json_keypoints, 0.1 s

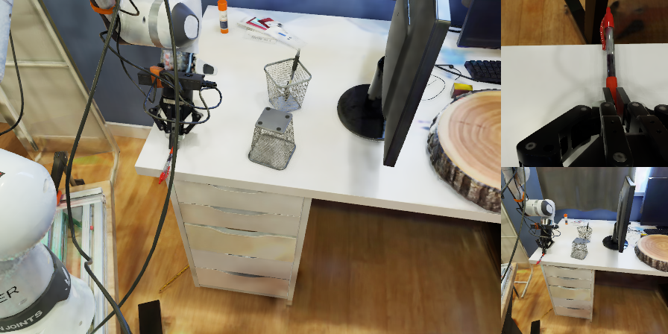R 239 397 15, -25 -54 -81, -91 42 0, 10. Camera 251 -308 745, 16 62 -77, 97 -25 0
{"arm": {"points": [268.4, 461.5, 111.7, 252.1, 391.0, 14.8, 225.1, 403.3, 14.9]}}

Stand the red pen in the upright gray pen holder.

{"arm": {"points": [266.9, 463.0, 118.1, 246.0, 396.1, 20.2, 227.6, 404.7, 20.4]}}
